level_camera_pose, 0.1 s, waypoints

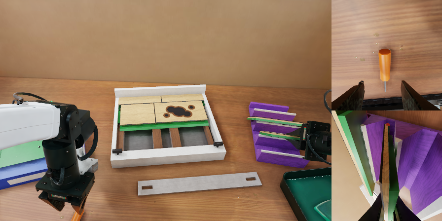R 389 506 424, -24 67 71, -12 70 -70, 12. L -205 528 219, -5 96 -26, 98 0 -18, 46. Camera 590, 2 69 72, 100 -3 0
R597626356476567571488570430012 L449632305495596474598500482046

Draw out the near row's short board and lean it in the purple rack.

R597627357476567570488570429000 L449632305495597474598500482046
